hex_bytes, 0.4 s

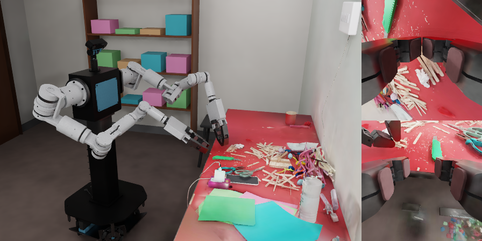R 152 825 1779, 82 54 -16, -18 -2 -98, 62. L 271 835 1841, 25 85 -46, -28 52 81, 14. Base. Camera 866, 0 34 94, 100 0 0

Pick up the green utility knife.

80080080080080080063D800800800800800800DD78EF84E7E5
